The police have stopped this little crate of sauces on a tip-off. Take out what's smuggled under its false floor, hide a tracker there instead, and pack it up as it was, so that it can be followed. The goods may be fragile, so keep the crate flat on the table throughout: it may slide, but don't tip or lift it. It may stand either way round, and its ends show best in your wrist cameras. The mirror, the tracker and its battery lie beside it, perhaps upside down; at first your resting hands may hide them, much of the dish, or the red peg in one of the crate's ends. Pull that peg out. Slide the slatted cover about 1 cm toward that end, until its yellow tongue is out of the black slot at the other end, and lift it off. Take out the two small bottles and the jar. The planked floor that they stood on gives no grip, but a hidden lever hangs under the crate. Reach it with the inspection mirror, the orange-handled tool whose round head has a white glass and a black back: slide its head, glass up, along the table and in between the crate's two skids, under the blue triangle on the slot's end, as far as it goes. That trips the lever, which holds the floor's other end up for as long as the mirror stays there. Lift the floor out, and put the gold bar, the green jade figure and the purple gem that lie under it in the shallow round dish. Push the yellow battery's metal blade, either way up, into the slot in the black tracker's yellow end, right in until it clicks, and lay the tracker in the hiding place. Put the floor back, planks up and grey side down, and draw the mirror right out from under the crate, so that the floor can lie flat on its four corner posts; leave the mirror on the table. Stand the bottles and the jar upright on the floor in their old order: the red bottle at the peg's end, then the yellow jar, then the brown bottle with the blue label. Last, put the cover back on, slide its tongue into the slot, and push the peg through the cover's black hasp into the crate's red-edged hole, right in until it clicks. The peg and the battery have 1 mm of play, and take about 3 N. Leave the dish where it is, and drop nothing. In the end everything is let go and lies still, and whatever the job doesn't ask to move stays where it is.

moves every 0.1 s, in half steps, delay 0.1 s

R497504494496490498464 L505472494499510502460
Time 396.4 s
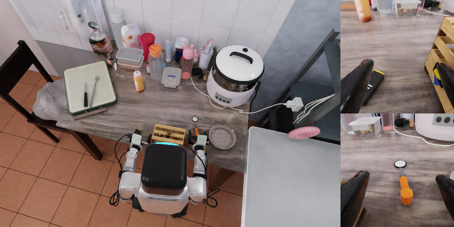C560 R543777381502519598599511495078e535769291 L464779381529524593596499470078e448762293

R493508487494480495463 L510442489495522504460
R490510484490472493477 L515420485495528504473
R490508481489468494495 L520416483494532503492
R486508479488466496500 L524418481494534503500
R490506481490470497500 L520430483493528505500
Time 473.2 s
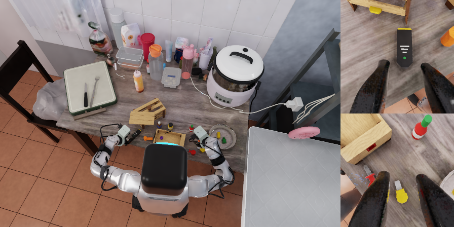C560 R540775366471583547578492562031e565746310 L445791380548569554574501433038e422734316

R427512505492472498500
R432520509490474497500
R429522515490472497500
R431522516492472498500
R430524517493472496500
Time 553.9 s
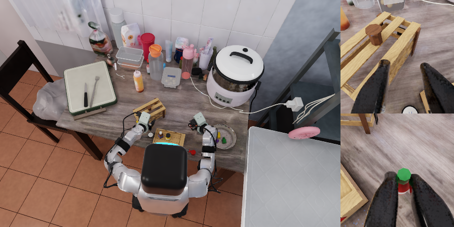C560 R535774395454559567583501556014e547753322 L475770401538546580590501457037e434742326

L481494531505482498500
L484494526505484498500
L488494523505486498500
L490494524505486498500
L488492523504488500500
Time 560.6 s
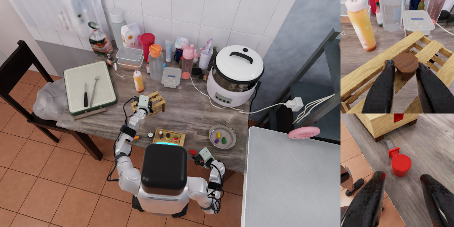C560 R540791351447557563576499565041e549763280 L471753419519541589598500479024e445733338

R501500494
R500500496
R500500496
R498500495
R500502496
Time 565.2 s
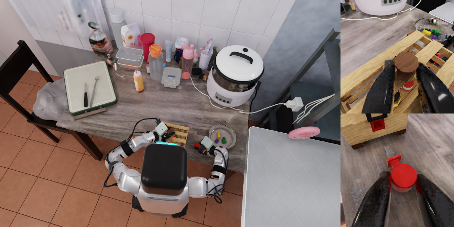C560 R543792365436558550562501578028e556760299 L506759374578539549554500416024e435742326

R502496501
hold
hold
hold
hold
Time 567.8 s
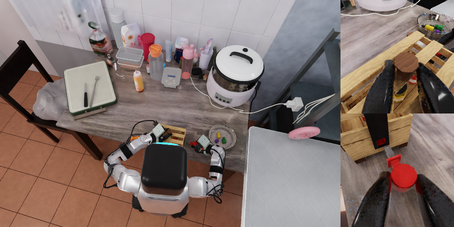C560 R538790366436557552564501577028e554761299 L503766375579537549553500415024e433744323

R496506500 L496508500
R496506500 L496508500
R496506500 L496508500
R498504499 L496508500
L496508500
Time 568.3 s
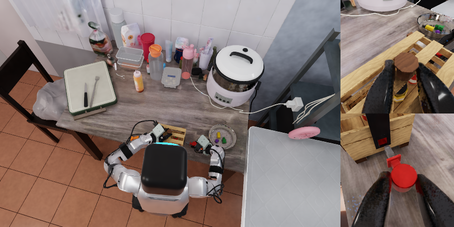C560 R537790366436557552564501577028e554761299 L503766375579537549553500415024e433744323

L496506500
L496506500
L496506500
L497506501
L497506501
R496500500 L500506500
R491498500502502501490 L504506497
R492498498 L504506497
R496498498 L504506497
R495498502 L504504497
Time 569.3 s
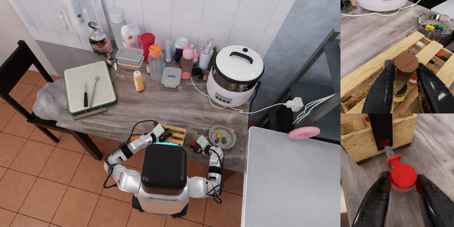C560 R536790366437557552564501577028e553762298 L503766375579537549553500415024e433744323

R489500503 L504504497
R485500503 L504506497
R483498502 L503506499
R482496504 L503504499
R484498505 L504506497
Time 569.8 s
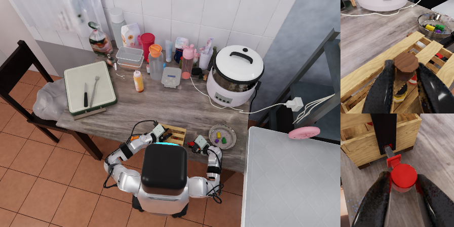C560 R533790367436556553564501577028e552762298 L503766375579537549553500415024e433744323

R484498505 L504504497
R484498505 L504504497
R482496504 L504504497
R482496504 L502506496
R480496503501496503490 L504504497
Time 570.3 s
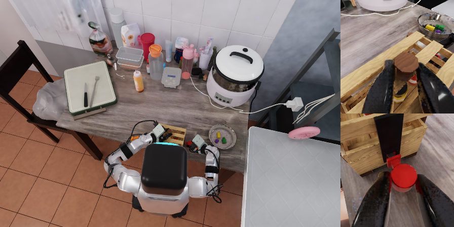C560 R530790367437557553565501576028e551763299 L503766375579537549553500415024e433744323

R478496502 L504504497
R477496501500496504490 L502506496
R484496501 L502506496
R485496499 L504506497
R487494500 L501506498
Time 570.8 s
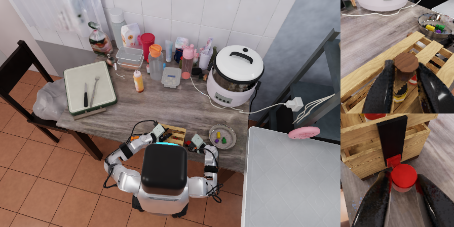C560 R529790368437557553565501576028e550763299 L503766376579537550553500415024e433744323

R487494500 L502506496
R487494500 L504504497
R487494500 L504504497
R488494501 L504506497
R488494501 L504504497
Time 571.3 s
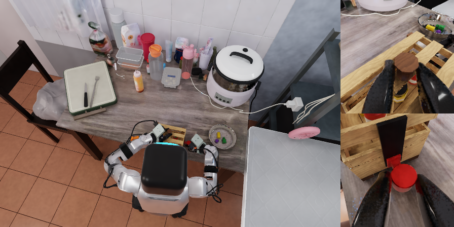C560 R529790368437557553565501576028e550763299 L503766376578537550553500415024e433744323

R488494501 L504504497
R488494501 L504504497
R494494499504496502514 L504502497497502501526
R498494499503496504513 L502498496497502501526
R498496499501496503511 L505496496498502499521
R503498499 L512486495503504495505
R505498498 L513484493503504495500
R505498498 L513486493503504495500
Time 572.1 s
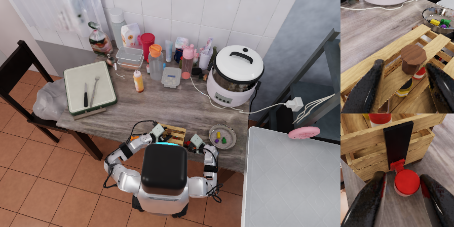C560 R527790368435556551563501578039e550763299 L501769376576541551555501417049e433743323

R524470481500500500538 L491454479501506494528
R542440463500500500538 L465426468503504495528
R546410459502502501524 L445404458503502495516
R536396467502502501506 L447398454504502493500
R522428480 L471426469504502493500
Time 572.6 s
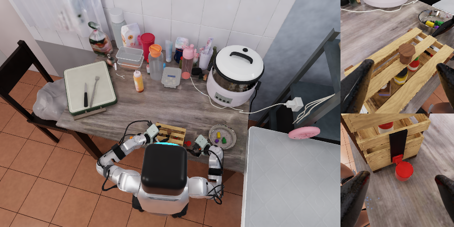C560 R534780363435556551562500578076e555761296 L493759371576542550555500416076e426738319

R512466490 L496454486504504493500
R504492497 L508478497503502495500
R505498498 L504488502
R504498500 L503490504
R504498500 L503490504
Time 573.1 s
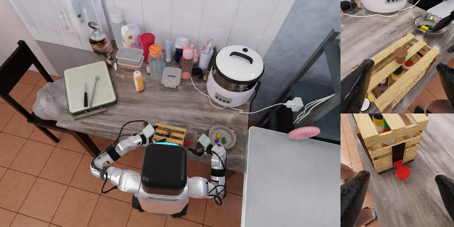C560 R535774361435556552563501578077e557759296 L491753367577540549553500415076e422733316

R504500500 L501492503
L501494503
L502496501
hold
hold
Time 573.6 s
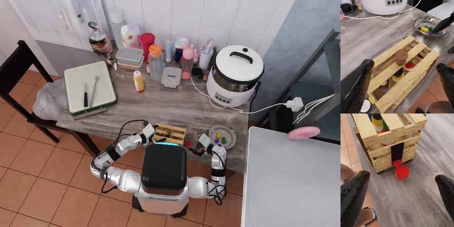C560 R535773361435556552563501578077e557759296 L491752368578539549554500416076e422733316

hold
hold
hold
hold
hold
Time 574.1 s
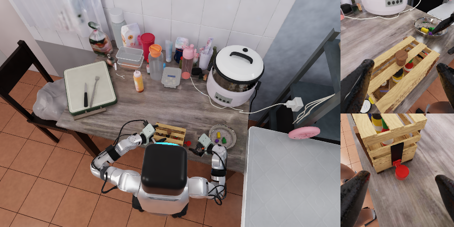C560 R536773361435556552563501578077e558759296 L491752368578539549554500416076e422733316

hold
hold
hold
hold
hold
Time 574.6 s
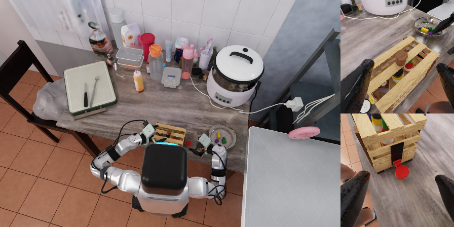C560 R536773361435556552563501578077e558759296 L491752368578539549554500416076e422733316

done
